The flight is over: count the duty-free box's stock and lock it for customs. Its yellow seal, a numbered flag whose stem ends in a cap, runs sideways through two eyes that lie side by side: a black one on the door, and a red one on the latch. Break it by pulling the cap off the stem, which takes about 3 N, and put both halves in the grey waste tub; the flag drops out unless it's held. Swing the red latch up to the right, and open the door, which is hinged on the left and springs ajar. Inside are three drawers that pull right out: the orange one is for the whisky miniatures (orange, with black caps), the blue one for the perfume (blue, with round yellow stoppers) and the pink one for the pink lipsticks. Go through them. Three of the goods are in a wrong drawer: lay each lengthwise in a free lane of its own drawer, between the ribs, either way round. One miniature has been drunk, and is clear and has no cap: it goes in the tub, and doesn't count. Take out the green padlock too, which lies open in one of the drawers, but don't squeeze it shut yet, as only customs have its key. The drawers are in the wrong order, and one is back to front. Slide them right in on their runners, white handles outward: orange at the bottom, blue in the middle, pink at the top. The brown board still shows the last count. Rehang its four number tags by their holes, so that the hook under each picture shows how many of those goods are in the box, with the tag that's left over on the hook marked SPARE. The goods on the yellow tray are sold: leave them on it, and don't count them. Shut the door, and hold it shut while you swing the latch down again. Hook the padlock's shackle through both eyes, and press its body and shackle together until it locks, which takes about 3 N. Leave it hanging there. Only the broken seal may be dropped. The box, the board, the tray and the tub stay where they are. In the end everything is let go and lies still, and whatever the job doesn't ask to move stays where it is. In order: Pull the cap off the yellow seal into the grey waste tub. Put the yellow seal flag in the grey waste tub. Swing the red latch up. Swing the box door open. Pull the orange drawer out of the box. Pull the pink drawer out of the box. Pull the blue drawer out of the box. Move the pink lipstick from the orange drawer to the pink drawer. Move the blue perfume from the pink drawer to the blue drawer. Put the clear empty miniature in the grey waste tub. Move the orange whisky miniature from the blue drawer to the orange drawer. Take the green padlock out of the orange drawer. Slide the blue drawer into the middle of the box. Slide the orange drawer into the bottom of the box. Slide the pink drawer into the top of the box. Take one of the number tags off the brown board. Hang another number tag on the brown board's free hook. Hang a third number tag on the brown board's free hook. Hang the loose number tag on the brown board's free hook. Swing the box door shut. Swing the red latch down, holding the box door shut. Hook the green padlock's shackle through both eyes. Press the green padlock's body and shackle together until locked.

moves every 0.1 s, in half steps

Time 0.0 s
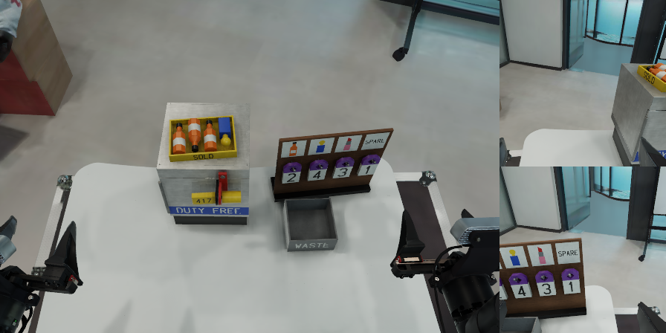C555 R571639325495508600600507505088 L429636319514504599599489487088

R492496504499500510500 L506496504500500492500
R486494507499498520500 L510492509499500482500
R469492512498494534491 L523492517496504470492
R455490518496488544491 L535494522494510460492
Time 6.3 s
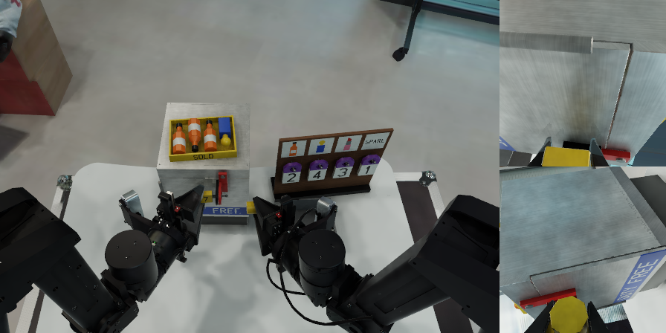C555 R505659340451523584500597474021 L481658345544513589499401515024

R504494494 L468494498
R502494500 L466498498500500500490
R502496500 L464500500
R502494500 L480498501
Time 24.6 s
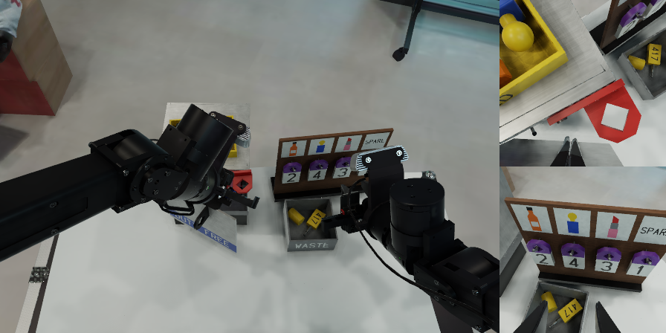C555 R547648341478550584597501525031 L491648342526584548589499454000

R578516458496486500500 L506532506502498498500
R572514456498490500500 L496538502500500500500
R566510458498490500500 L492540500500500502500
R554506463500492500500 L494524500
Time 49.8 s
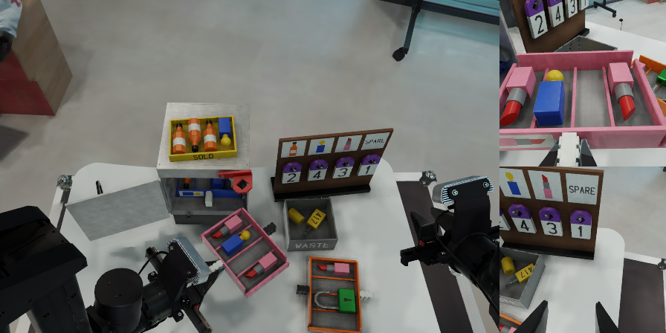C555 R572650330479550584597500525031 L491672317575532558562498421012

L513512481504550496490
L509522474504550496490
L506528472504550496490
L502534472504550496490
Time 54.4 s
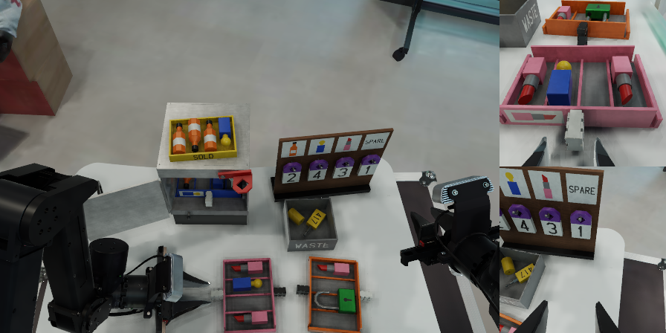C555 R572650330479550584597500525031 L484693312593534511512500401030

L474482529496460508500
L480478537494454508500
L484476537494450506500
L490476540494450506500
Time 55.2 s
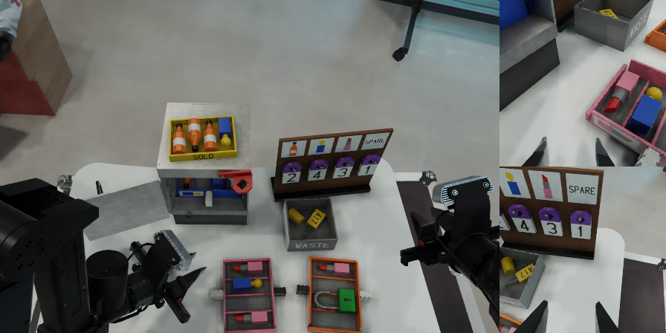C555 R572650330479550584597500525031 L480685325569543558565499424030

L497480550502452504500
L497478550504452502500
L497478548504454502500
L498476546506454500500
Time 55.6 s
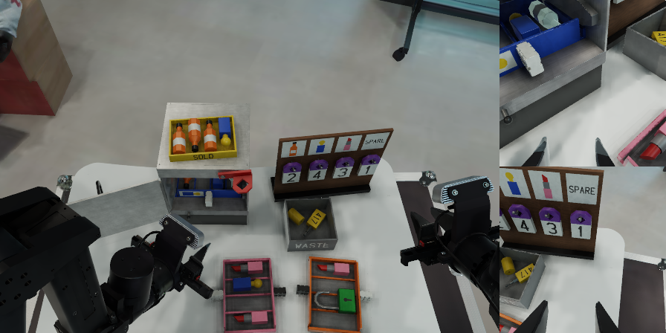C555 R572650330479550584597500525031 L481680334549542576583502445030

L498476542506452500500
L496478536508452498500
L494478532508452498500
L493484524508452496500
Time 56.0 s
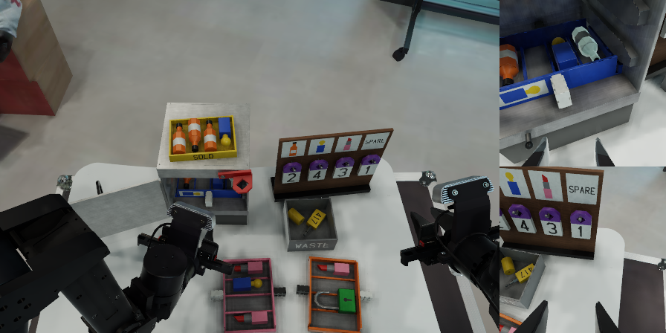C555 R572650330479550584597500525031 L482676340526537589596504471030

L493490518508452494500
L493492512508458494500
L495494510508462494500
L502494506506474494500
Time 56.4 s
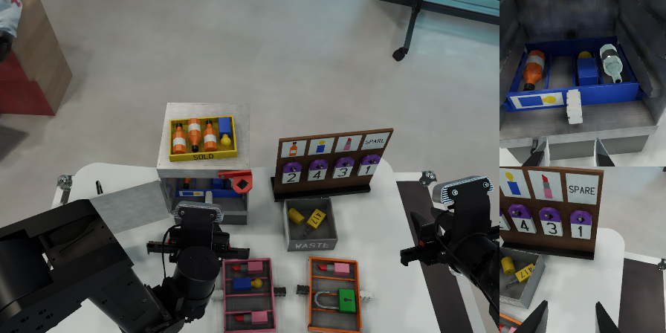C555 R572650330479550584597500525031 L483674342505532595600501494030

L506496504504484494500
L504498504502492496500
hold
hold
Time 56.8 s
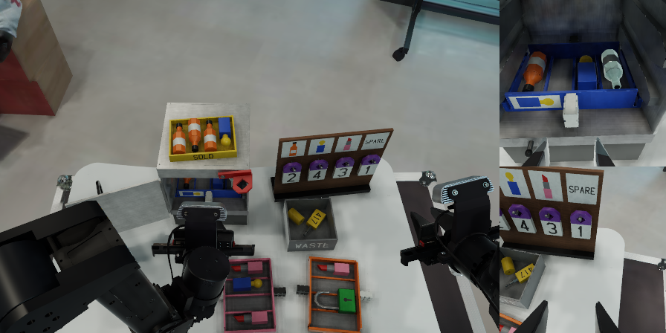C555 R572650330479550584597500525031 L484674343502531595600499498030

hold
hold
hold
hold
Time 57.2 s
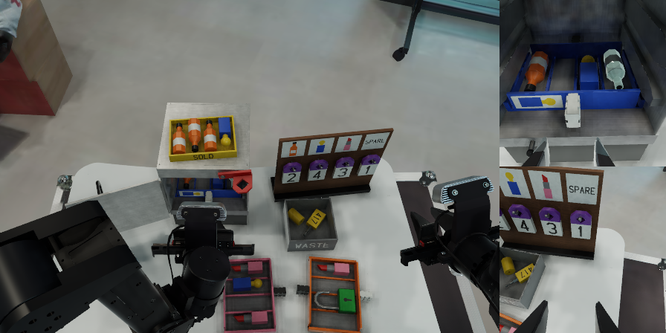C555 R572650330479550584597500525031 L483674343501531595600499499030

L501504516500502500500
L504508530
L504510542
L504512546
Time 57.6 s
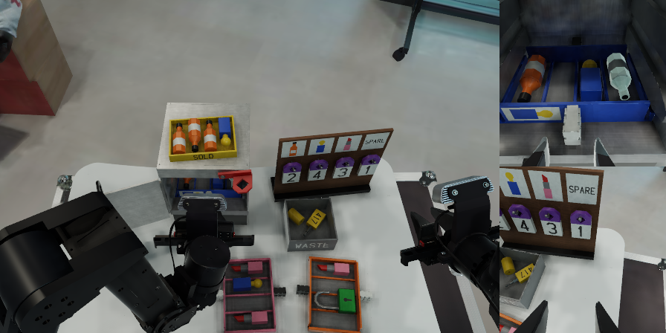C555 R572650330479550584597500525031 L483676349501531595600499500030

L502512542
L500510538502500500500
L501504522
L502498508
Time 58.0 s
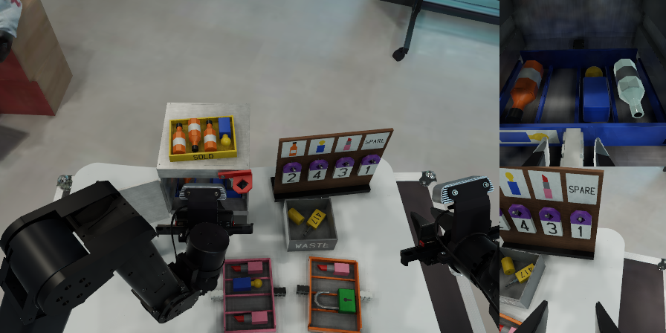C555 R572650330479550584597500525031 L483678354499531595600500501030

L504496502
L504496502
L504496502
L504496502
L502496502
hold
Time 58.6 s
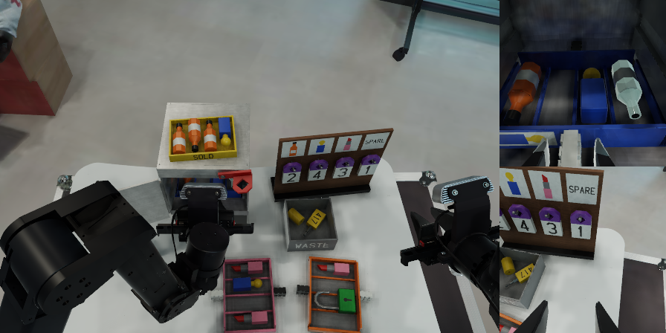C555 R572650330479550584597500525031 L483678355500530595600499500030

hold
hold
L500498500500500500470
L500500500500500500470
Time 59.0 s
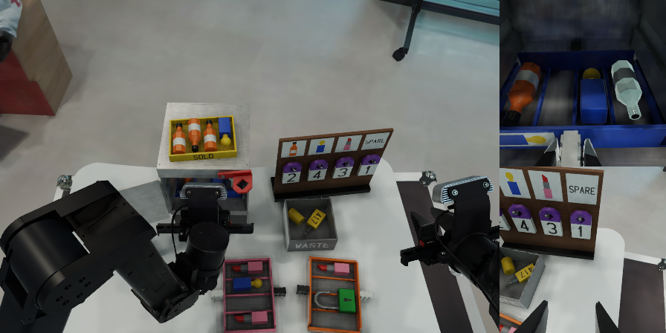C555 R572650330479550584597500525031 L483678355501530595600499500014

L500500500500500500484
L500500500500500500489
L500500500500500500489
L500500500500500500489
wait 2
L496496494
L495490488502496498490
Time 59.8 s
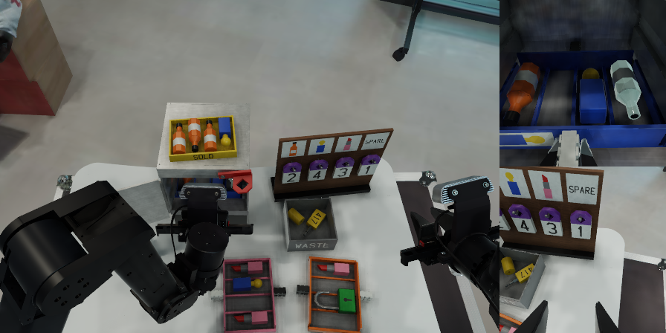C555 R572650330479550584597500525031 L483678354501531595600500499012

L494490464502494498490
L491492445502492498490
L490494427502492500490
L488496419502492500490
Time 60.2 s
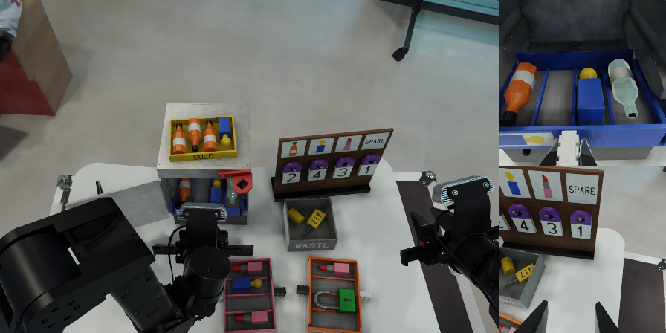C555 R572650330479550584597500525031 L483677342501532595600501499012

L489498415502492500490
L488498417502492500490
L488498421502494500490
L488498423502494500490
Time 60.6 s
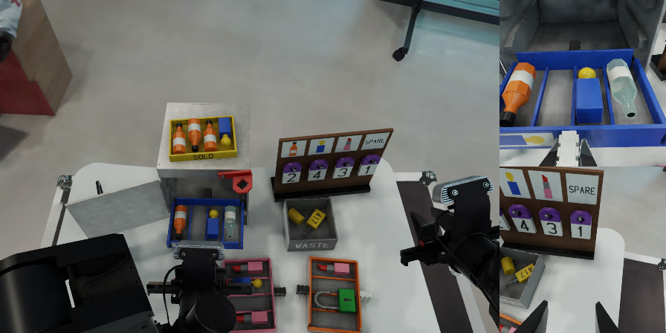C555 R572650330479550584597500525031 L483678326501532595600502499012

L493496436
L495496446504496498490
L500494466502500496490
L505490480502504494490
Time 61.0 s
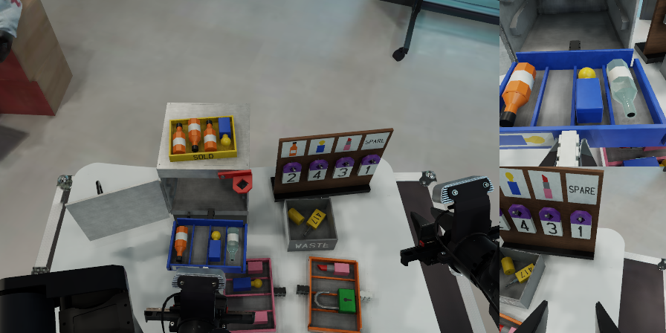C555 R572650330479550584597500525031 L484678317503532595600501497012

L512486493502514492490
L516486497502524492490
L522480503504536494490
L522478505506544498490
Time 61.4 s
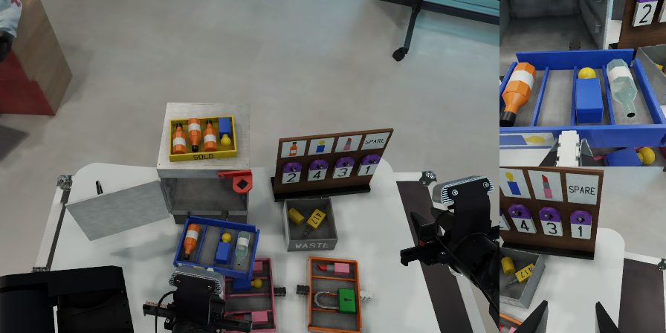C555 R572650330479550584597500525031 L486676315518532593598496482012

L522478503506548500490
L522478503506550500490
L522482501504552500490
L522480501504552498490
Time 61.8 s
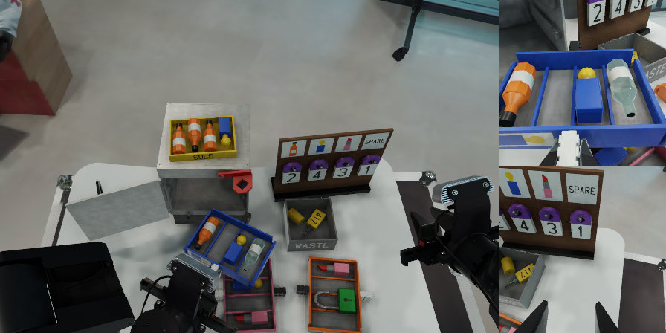C555 R572650330479550584597500525031 L488674316545533583588499453012

L518480499504550498490
L514482497502550498490
L510484495502550498490
L504488492502550498490
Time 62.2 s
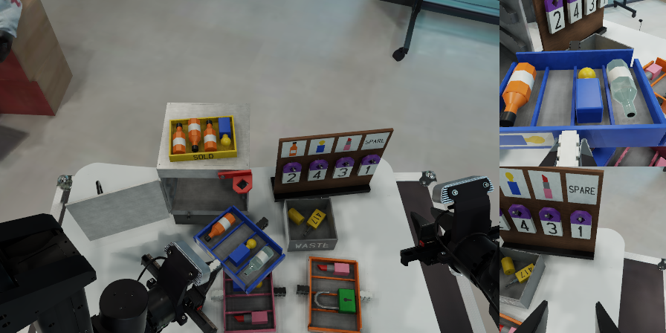C555 R572650330479550584597500525031 L489672317570533564568498427012

L499490490500548498490
L495488486500548498490
L483488483500548496490
L473492479500548496490
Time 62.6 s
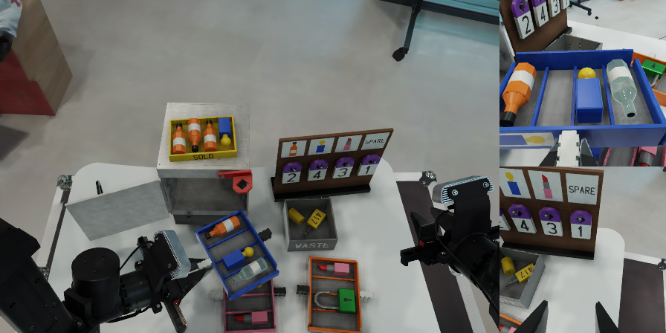C555 R572650330479550584597500525031 L485670317584532543546497411012

L457498474500544496490
L446502469500542496490
L436518464502536494490
L432528462502530494490
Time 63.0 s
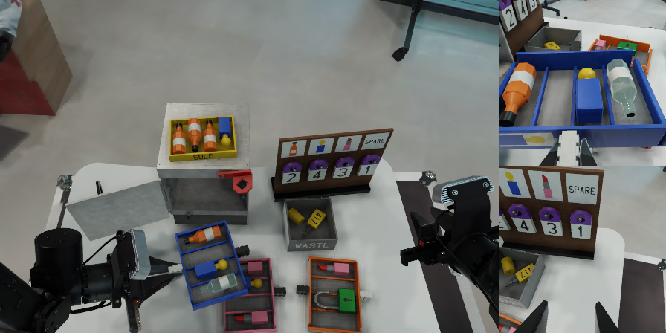C555 R572650330479550584597500525031 L472673315591532527529497404012

L436540460502522494490
L442544457500514494490
L452542455500510494490
L460534460500508492490
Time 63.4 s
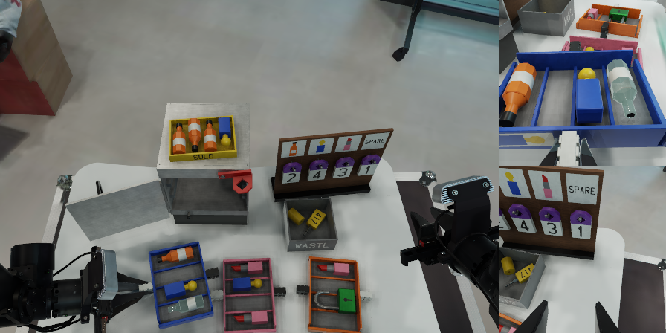C555 R572650330479550584597500525031 L459683310591535523525498403012

L470526464501508490490
L476520469501506488490
L485508477503504488490
L491498487503502488490
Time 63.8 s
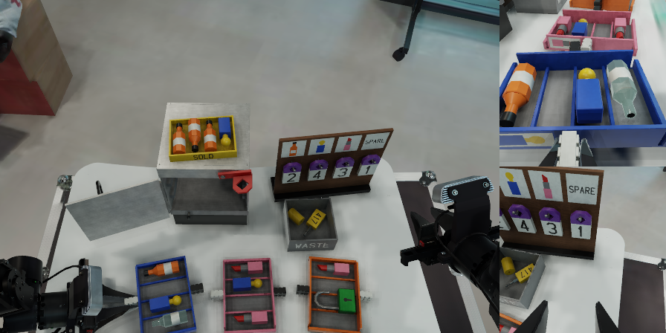C555 R572650330479550584597500525031 L453690307591536521522501403012

L498490492501500486490
L507486490497498486490
L511484491497498486490
L510482495497498486490
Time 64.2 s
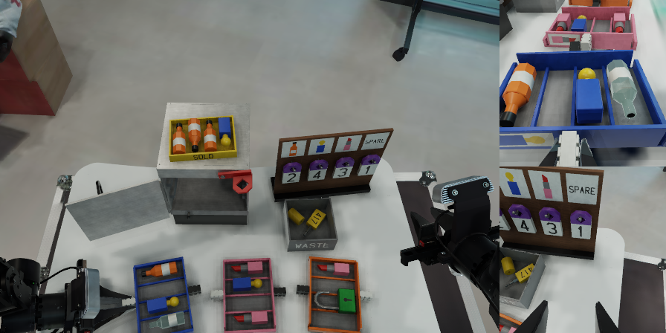C555 R572650330479550584597500525031 L452691307591536522522504402012

L508482494497498486490
L508482494495498486490
L508486494495498490490
L506492496498500494490
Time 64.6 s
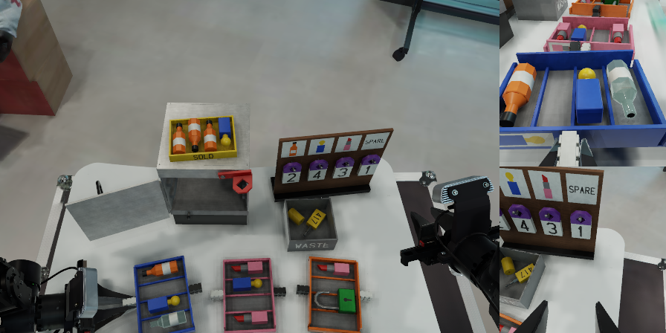C555 R572650330479550584597500525031 L453689307592532522522501403012

L502496500
hold
hold
hold
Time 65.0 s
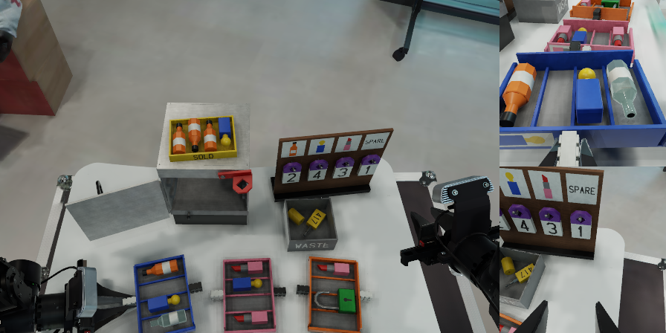C555 R572650330479550584597500525031 L453689307593531522523501403012

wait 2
L500508500
L500518502502500500490
L498524502
L498524504
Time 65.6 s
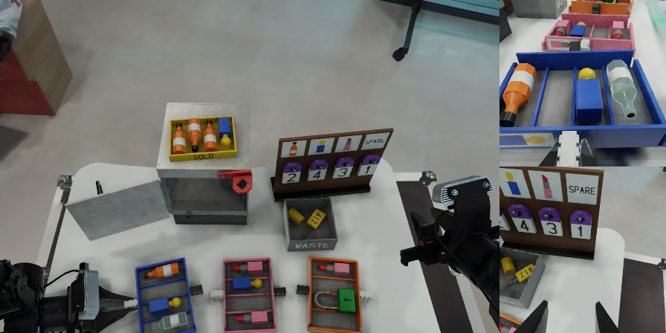C555 R572650330479550584597500525031 L453692307593531521522500403012

L500522500500498500490
L500522498
L498514500
L498506502
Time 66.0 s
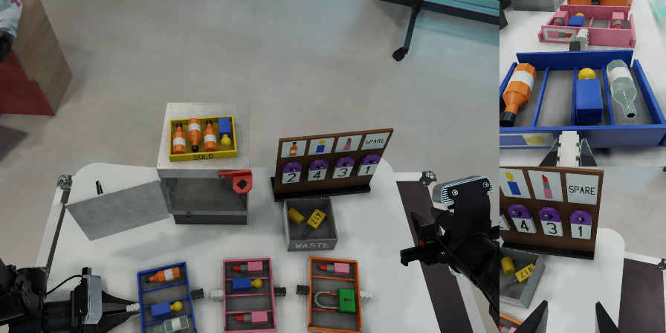C555 R572650330479550584597500525031 L453695306593531522523500403012

L498500504500500500519
L500500502500500500519
L500504498500500502515
L498510498498502506500
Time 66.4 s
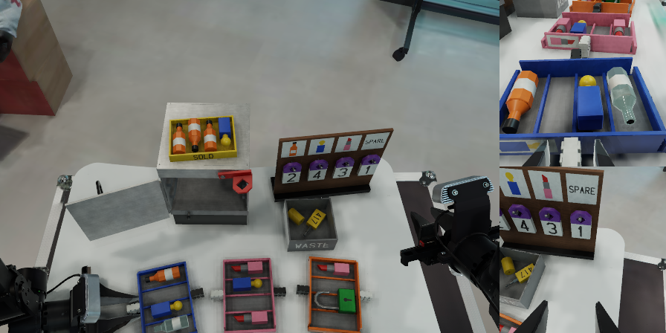C555 R572650330479550584597500525031 L453694307593528523523500403030

L496510500500502506500
L498510496498502506500
L498506496
L498504498
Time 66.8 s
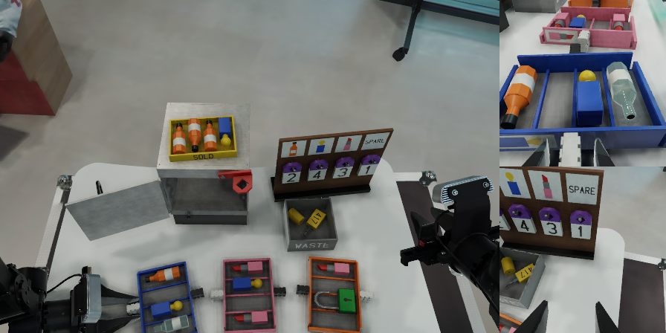C555 R572650330479550584597500525031 L453695306593530522523500403030

hold
hold
hold
R494512498496492496500 L498500496
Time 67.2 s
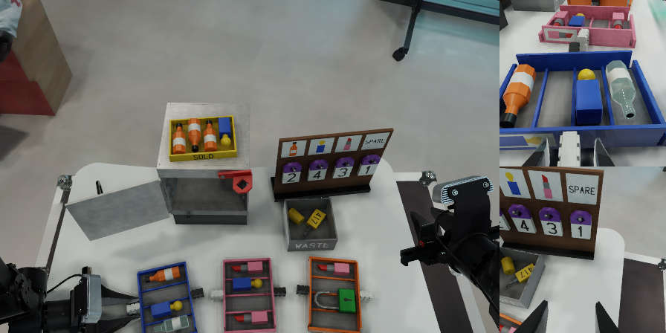C555 R572650330479551584597500525031 L453695306593530521523500403030

R488522495493482490500 L494498492496500500500
R478540495485468483500 L489496489
R472550492481460477500 L483492489
R468556490479454475500 L480492491
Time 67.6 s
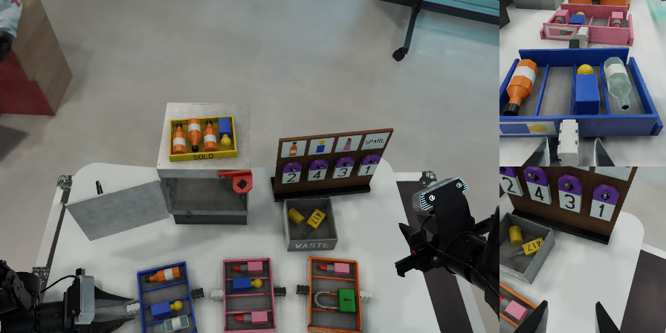C555 R568658330470562572590493543031 L450695305593531522523498403030

R469558488479448475500 L478492491
R469556486479444477500 L482494495502502500500
R467556484479444479500 L486494497
R465554482481442481495 L494496500
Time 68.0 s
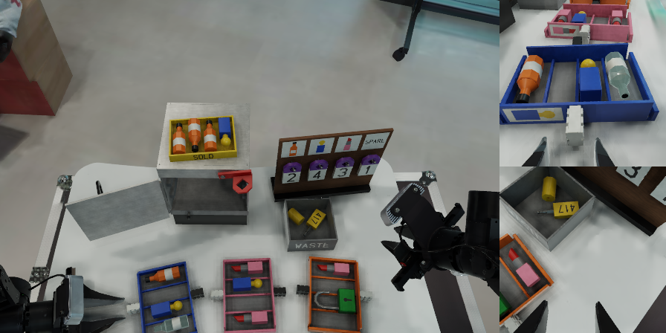C555 R564668328461575553572490568031 L446694305593531522523500403030

R467554478481440483495
R467552478483438487500
R465554476482436491500
R465550476484440495500
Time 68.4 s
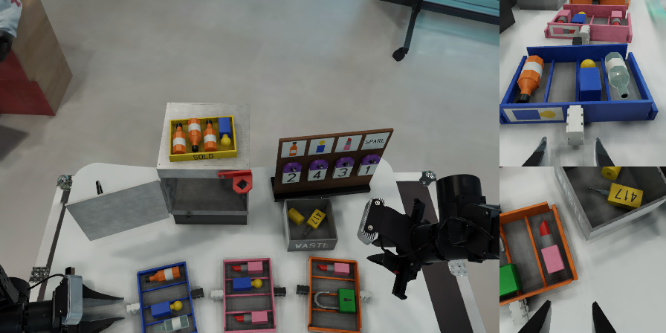C555 R557680326453585523536495593027 L446693305593531521523500403030

R469546476486444497500
R475532481490458499500
R481522485492470502500
R489510489494484502500
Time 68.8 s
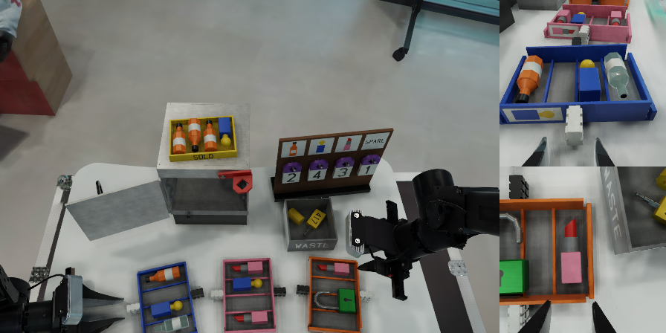C555 R554686325452587507512498599027 L446693305593531521523499403030

R493504490496492502500
R495500488
R497500488
R497500488
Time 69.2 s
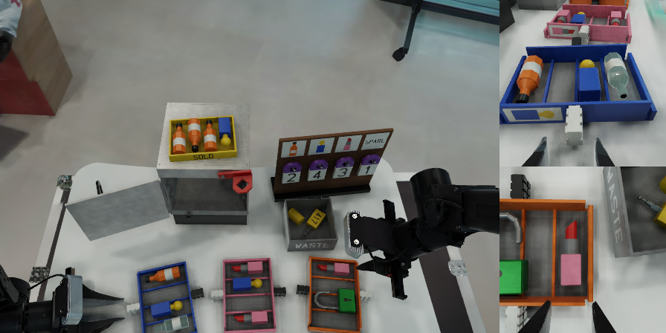C555 R554686325452587507510498599027 L446693305593531521523499403030

R497500488
R497500490
R496500494
R496500496
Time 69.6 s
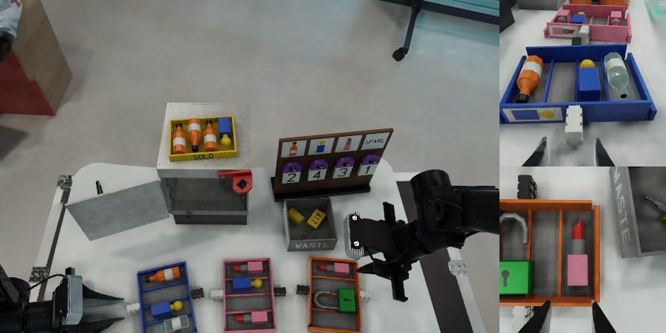C555 R553686323451587505510500600027 L446693305593531521523499403030

hold
hold
hold
R491512510502500500500
R483524517504500500500
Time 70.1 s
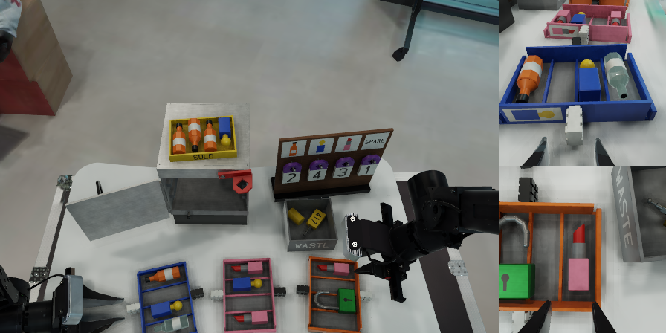C555 R552687324451587505509500600027 L446693305593531521523499403030

R477536517
R475540513
R478538505500500500500
R482534499498500500500
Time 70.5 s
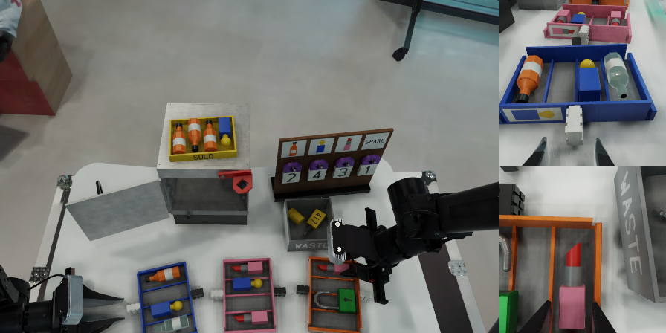C555 R547694325450586504508500600027 L446693305593531521523499403030

R490520499
R498508502
R502504504
R502504502
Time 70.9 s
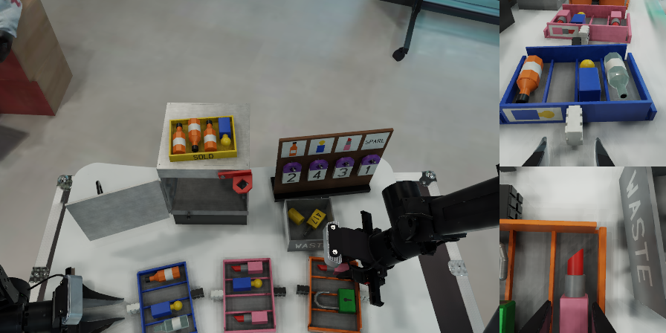C555 R546696324450586504508500600027 L446693305593531521523499403030

R502502502500502498474
R502502502500502498474
R502502500500502498484
R504502500500500498484
